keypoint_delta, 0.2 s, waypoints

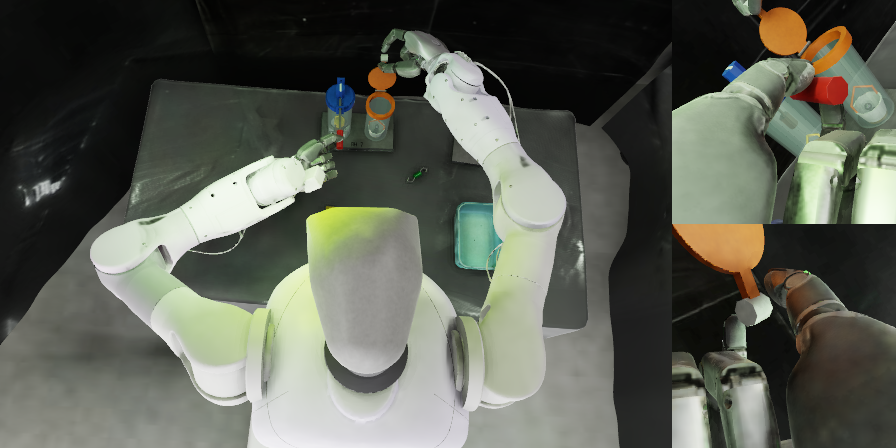R 125 1039 726, -67 71 21, -22 7 -97, 30, tips -48 -75 199, -45 -113 198, -25 -78 96, -5 -81 91, 14 -87 81. L 23 1086 537, 84 -7 54, 8 100 0, 13, tips -42 83 193, -43 105 193, -26 76 99, -5 79 94, 13 84 83. Camera 1285, 1 96 29, 100 -1 0

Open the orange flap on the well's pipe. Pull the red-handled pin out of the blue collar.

R500500500501500504499500496t500500500i500500500 L486501464501493496505519494t500499500i500501500
